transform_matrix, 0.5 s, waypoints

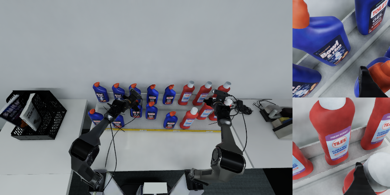R 423 -460 275, 71 -33 -62, -41 -91 1, 39. L 439 75 242, 65 -32 -69, -64 -71 -28, 32. Camera -71 30 947, 62 -4 -79, -2 -100 3
right matrix: 0.568 -0.414 0.712 0.423 -0.251 -0.910 -0.329 -0.460 0.784 0.008 -0.621 0.275; gripper: 0.039
left matrix: 0.406 -0.644 0.648 0.439 -0.625 -0.713 -0.317 0.075 0.667 -0.277 -0.692 0.242; gripper: 0.032

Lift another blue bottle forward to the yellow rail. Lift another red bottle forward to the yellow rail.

right matrix: 0.583 -0.428 0.690 0.359 -0.265 -0.903 -0.337 -0.448 0.768 0.013 -0.640 0.265; gripper: 0.000
left matrix: 0.413 -0.647 0.641 0.370 -0.635 -0.709 -0.306 0.089 0.653 -0.280 -0.704 0.235; gripper: 0.000
